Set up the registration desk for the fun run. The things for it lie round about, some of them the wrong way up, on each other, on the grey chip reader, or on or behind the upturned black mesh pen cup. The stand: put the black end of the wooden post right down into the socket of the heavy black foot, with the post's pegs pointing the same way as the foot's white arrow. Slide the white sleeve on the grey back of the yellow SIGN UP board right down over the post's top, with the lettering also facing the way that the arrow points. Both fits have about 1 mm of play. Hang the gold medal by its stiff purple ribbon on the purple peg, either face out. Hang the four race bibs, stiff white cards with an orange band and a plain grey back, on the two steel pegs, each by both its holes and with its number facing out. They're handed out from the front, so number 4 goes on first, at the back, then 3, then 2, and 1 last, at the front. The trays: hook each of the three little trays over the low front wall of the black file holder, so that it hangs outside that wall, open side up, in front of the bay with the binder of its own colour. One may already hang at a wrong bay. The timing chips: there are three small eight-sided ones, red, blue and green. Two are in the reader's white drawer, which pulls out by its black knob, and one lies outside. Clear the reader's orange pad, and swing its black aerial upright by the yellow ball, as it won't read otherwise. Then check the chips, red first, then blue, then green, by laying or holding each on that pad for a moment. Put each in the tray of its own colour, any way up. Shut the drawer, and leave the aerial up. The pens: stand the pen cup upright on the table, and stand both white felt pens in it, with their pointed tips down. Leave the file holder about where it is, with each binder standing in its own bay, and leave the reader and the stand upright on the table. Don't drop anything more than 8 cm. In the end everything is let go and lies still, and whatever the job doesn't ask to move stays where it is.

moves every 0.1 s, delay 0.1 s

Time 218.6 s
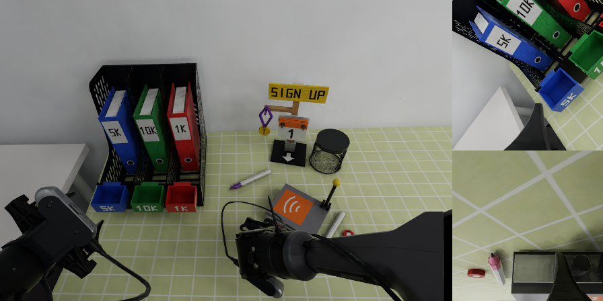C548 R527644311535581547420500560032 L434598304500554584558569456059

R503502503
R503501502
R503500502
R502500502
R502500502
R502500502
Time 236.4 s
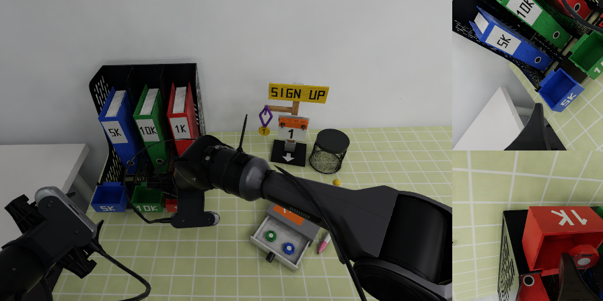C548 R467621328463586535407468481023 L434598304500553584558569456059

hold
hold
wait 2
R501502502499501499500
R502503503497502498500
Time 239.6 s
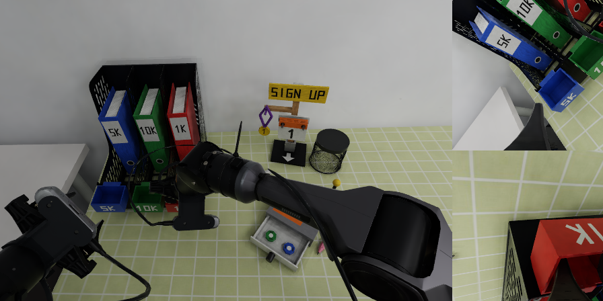C548 R468626329465588533406469483032 L434598304500553584558569456059

R533454494499508504500
R550453502497518507500 L511498507497501495493
R562456509495526509500 L521496513493501489493
R571462510494531510500 L541497523487500482486
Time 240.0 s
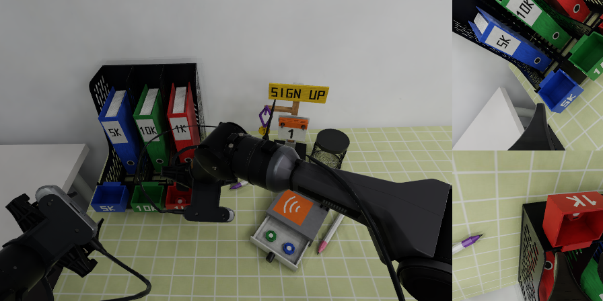C548 R482611329466586537407463500032 L437597306503555583560566455053

R574466509494533512500 L557499528482499477486
R575471503494534513500 L570506528478496477486
R575473499495535514500 L574511525477495480491
R575476493495536515500 L577518518477493484495
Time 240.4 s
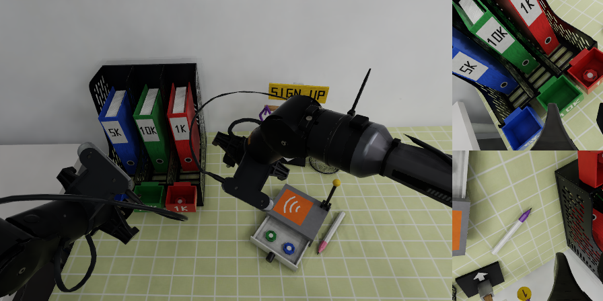C548 R504603330471586542417455533032 L455597314516568572573541445035

R575479489496536516500 L578522513478492487500
R574484484497537517500 L577526504480491491500
R573489479497537517500 L576529499481491493500
R569495474498537517500 L573533491483491496500
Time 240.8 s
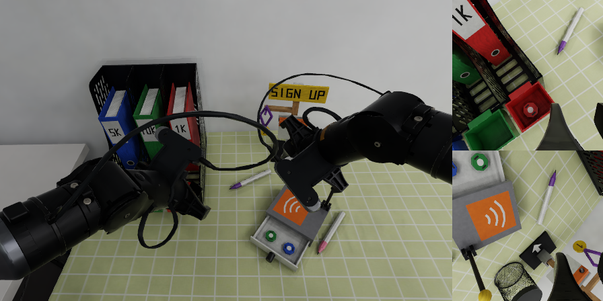C548 R530597325476584549447447565032 L482605318521581555581516444032

R567499470498537517500 L572536486484491497500
R562504467499537518500 L569539479485490499500
R559508465500536518500 L566540475487490500500
R554514463501536518500 L560541470489490502500
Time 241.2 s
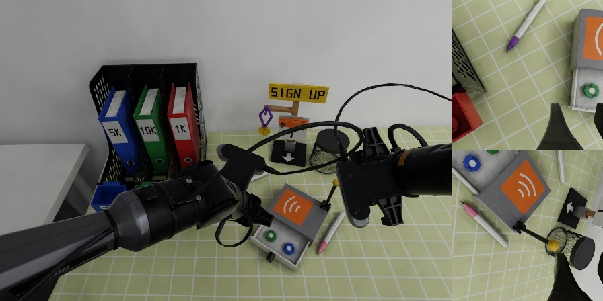C548 R552597314484582555490443582032 L506617313520589542587503451032

R550519462501536519500 L554540468490490503500
R543523463502535518500 L540534472493492503500
R538525465502533517500 L529527477495494503500
R527521473503526514500 L517518484498496503500
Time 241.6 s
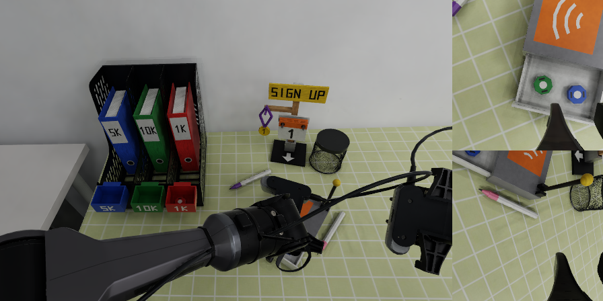C548 R568604301492580560534446577032 L524629303515593534592500460032

R521517480503520511500 L511512489499497502500
R512511488503513507500 L505506494
R508508492503509505500 L502503498
R503504497502505503500
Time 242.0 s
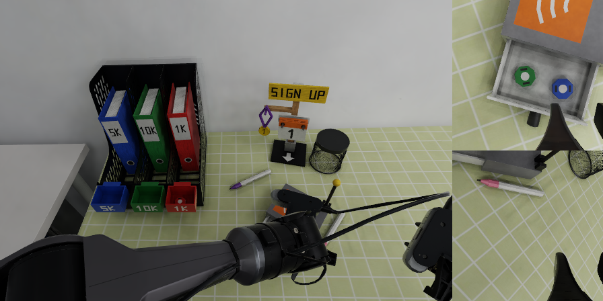C548 R575609293497578563557449565032 L528633299514594533593499463032

R502501499502502501500
hold
L498501500
hold
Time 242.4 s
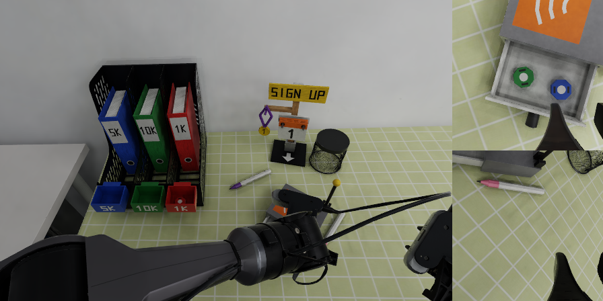C548 R575610292498578563560451563032 L528633299514593533593500463032

hold
hold
hold
hold
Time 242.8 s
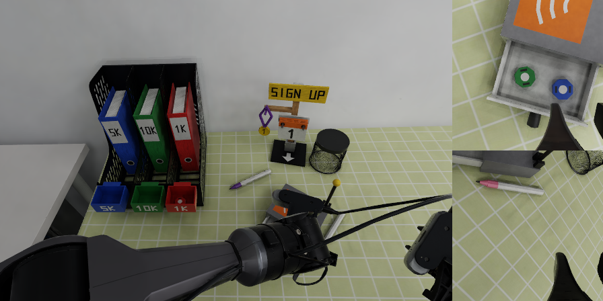C548 R575610292498577564560450563032 L528633299513594533593501463032

hold
hold
L501506503
L501511506
L502520509500499500500
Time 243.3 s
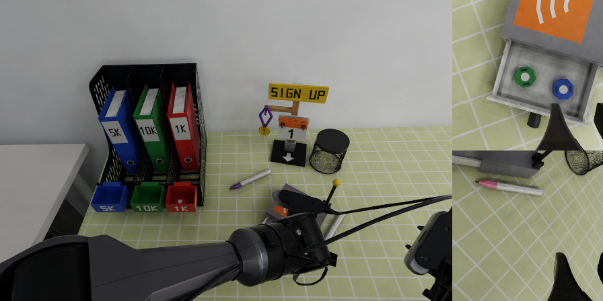C548 R576610293498577564560449562032 L528634299512594533593501463032

L504526511
L504524512
L503520511
L502514508
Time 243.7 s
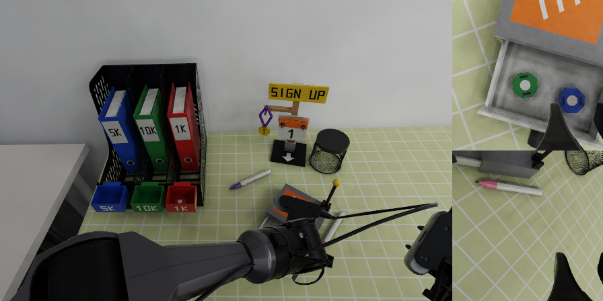C548 R576610293498577564560449562032 L528642301511594533593502463032

L502510507
L501506505
L500503504
L501501503
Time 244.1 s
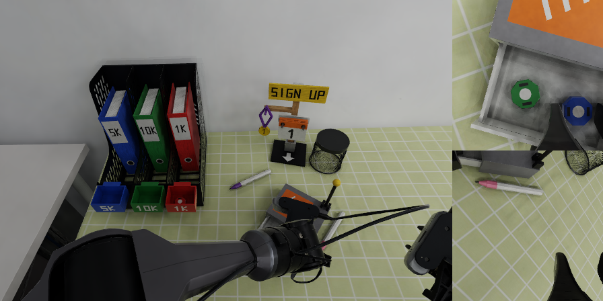C548 R576610293498577564560449562032 L529645303511594533593502463032

L501500503
L500500503
L500500502
hold
hold
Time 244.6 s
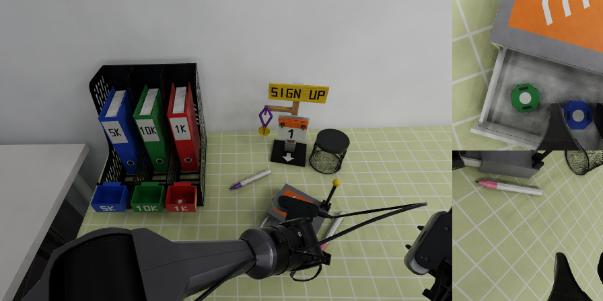C548 R576610293498577564560449562032 L529645303512594533593501463032

hold
hold
L499501500499499501494
L499501500499499501494
L499500500500500501488
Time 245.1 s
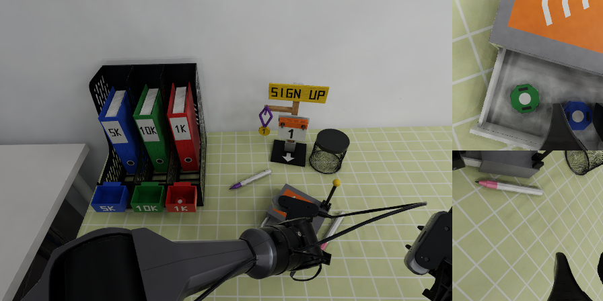C548 R576610293498577564560449562032 L529645304512594533593501463026

L500500499500500501488
L500499499500500500489
L500499499500500500494
L501499499500500500494
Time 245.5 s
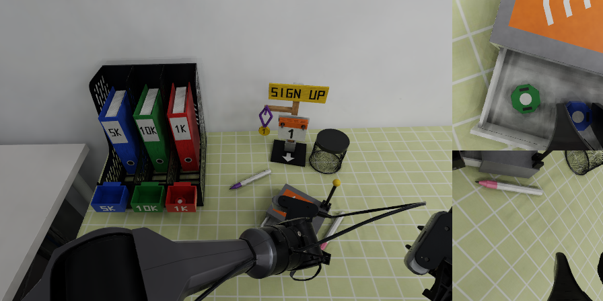C548 R576610293498577564560449562032 L529645304512594533593501463023

L501499499500500500494
L501499500500500500504
hold
hold
hold
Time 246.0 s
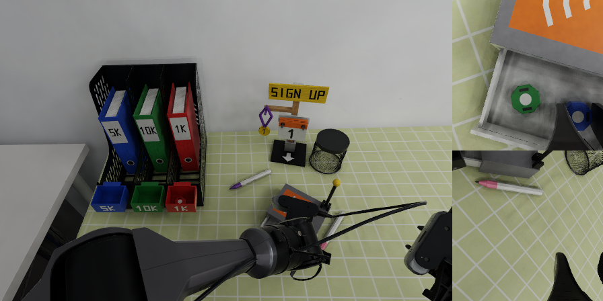C548 R576610293498577564560449562032 L529645304512594533593501463023

hold
L500489500
L499478500
L502467507500502500500
L506460514500505499500
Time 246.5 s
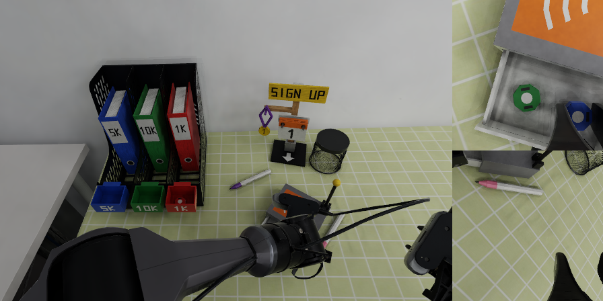C548 R576610293498577564560449562032 L529642304511594533593502464023

L510464532500511499500
L511471546500516500500
L509480550501519500500
L507489547501519501500
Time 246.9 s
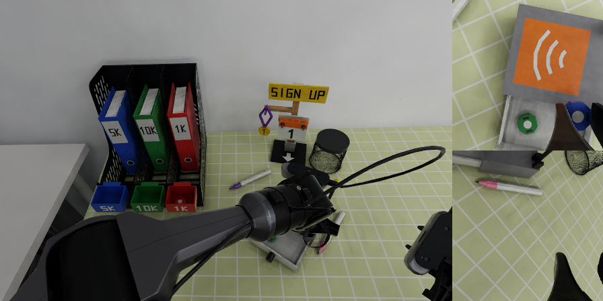C548 R576610293498577564560449562032 L533631315516594532588501453023

L504502533501515501500
L503511522501511500500
L502515510501506500500
L503515505501503499500
